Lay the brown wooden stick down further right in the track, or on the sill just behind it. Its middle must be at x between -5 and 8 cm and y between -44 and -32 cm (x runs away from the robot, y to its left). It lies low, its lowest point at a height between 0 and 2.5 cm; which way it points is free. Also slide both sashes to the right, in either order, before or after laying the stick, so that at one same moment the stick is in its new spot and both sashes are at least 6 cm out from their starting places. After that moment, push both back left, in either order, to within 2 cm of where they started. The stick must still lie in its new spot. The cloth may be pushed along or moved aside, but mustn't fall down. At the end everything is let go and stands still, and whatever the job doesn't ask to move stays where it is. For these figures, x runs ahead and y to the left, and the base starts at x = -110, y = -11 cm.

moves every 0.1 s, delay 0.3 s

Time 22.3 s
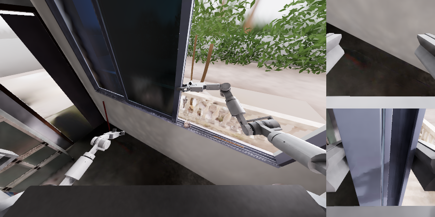C541 R533603435416526548549500587054e624612327 L384712392501571570600500498076e380648254 E500541

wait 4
R505500497
R510500494
R513501493
R513501493
R514501492
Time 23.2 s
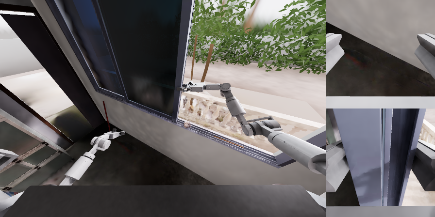C541 R534603435416526548550500587054e625613326 L383712392501571570600500499076e380648254 E500541

R513500492
R512500493
R509500496
R508500496
R508500495
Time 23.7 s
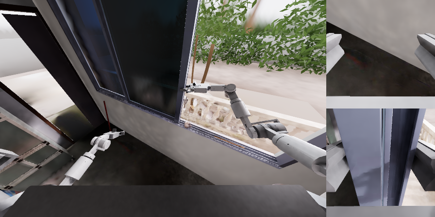C541 R541603431416525549550500586054e630615323 L384712392501571570600500498076e380648254 E500541

R509501495
R508500496
R508500496
R507500496
R506500497
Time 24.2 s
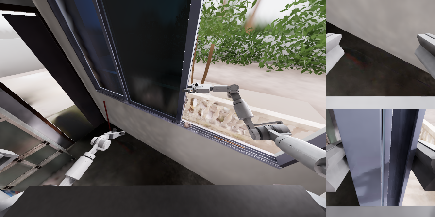C541 R545603429416525549550500586054e633616321 L384712392501571570600500498076e380648254 E500541

R506500497
R505500497
R505500498
R505500498
R505500497
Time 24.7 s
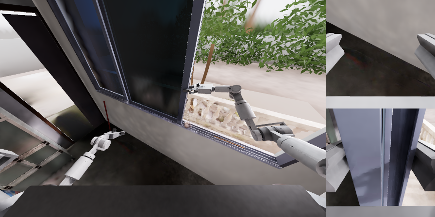C541 R547603427416525549550500586054e635616320 L384712392501571570600500498076e380648254 E500541

R505500497
R505500498
R504500498
R505500498
R505500497
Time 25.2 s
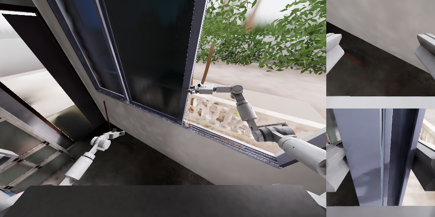C541 R549603426416525549550500587054e636616319 L384712392501571570600500498076e380648254 E500541

R505500497
R505500498
R504500498
R502500499
hold
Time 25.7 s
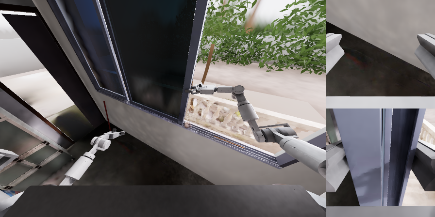C541 R551603425416525549550500587054e638617318 L384712392501571570600500498076e380648254 E500541

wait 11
R496501502
R491501505
R489500507
R488500507
R487500508
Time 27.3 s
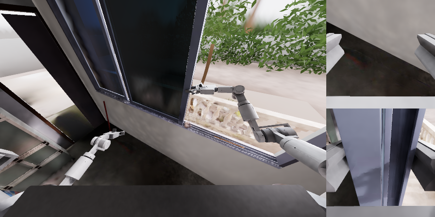C541 R551603425416526548550500587054e637616319 L385712393502571570600500498076e380648255 E500541

R487500508
R488500507
R492500505
R492500504
R492500505
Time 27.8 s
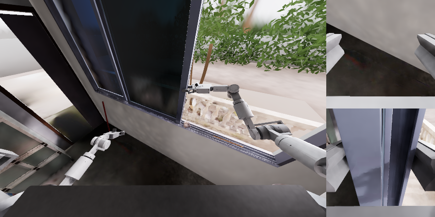C541 R543603429416526548549500587054e632615322 L384712392501571570600500498076e380648254 E500541

R492500505
R492500505
R493500504
R493500504
R494500504
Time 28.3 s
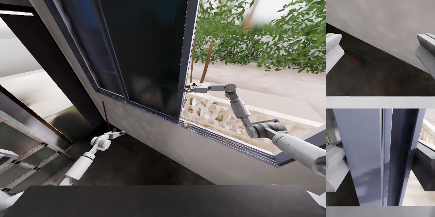C541 R539603431416526548549500587054e629614324 L384712392501571570600500498076e380648254 E500541

R495500503
R495500503
R495500503
R496500503
R496500503
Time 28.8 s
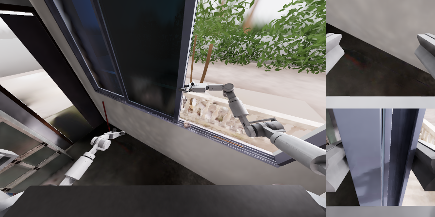C541 R537603432416526548549500587054e627613325 L384712392501571570600500498076e380648254 E500541

R496500502
R496500502
R496500503
R496500503
R496500503
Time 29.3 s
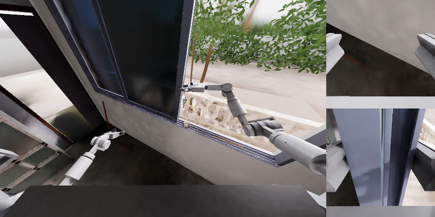C541 R535603433416526548549500587054e625613326 L384712392501571570600500498076e380648254 E500541

R496500503
R496500502
R496501502
R498500502
hold
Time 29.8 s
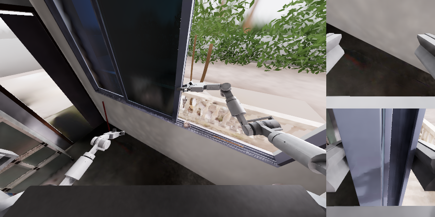C541 R533603434416526548549500587054e624612326 L384712392501571570600500498076e380648254 E500541

Re495503499
Re495503499
hold
hold
hold
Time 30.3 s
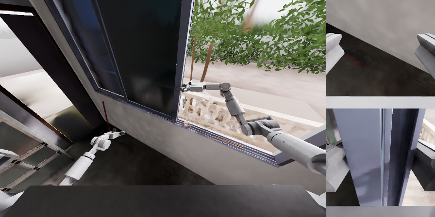C541 R533603435416526548549500587054e623612327 L384712392501571570600500498076e380648254 E500541

R499501500501500500521
R499501500501500500521
R499500501500500500520
R499500500499500500508
hold
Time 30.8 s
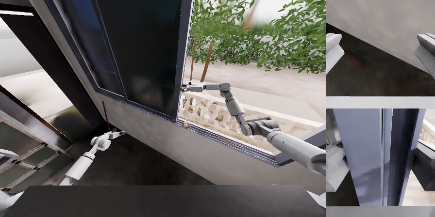C541 R533603435416525548549499587066e622613326 L384712392501571570600500498076e380648254 E500541

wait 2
R501499500
R502498499
R511492493
R519486489
R530480484
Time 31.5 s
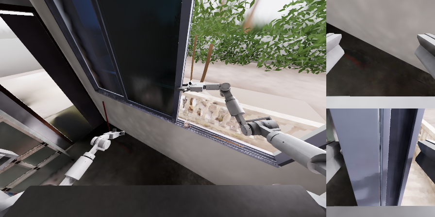C541 R533602435416525548550499587073e624613326 L384712392501571570600500498076e380648254 E500541

R536475480
R533478483
R527483486
R515491492
R505497498
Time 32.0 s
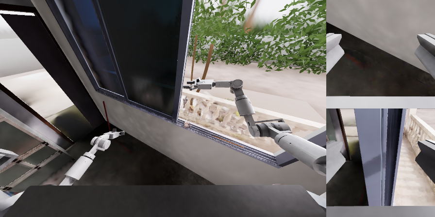C541 R548592427416525549550499587073e633612324 L384712392501571570600500498076e380648255 E500541

hold
hold
hold
hold
hold
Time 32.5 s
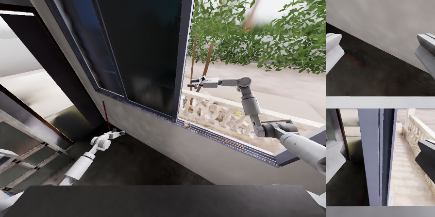C541 R552589425416525549550499587073e638611323 L384712392501571570600500498076e380648254 E500541

hold
hold
hold
hold
hold
